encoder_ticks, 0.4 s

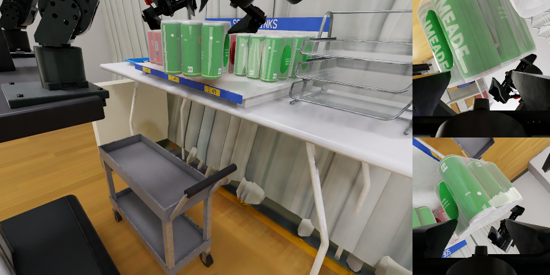R joints -20 116 88 -82 -58 -80, 357 -228 217, 9 85 -53, -76 40 51, 86. L joints -26 119 86 -27 60 87, 348 -86 217, -20 -89 -41, 84 -37 39, 86. Camera -86 -667 205, 61 65 -45, 73 -68 2
1819,3364,3049,1118,1389,1139,86,1749,3404,3030,1737,2735,3041,86

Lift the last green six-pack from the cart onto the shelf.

1871,3419,3119,1036,1300,1137,86,1751,3422,3078,1803,2774,3033,85
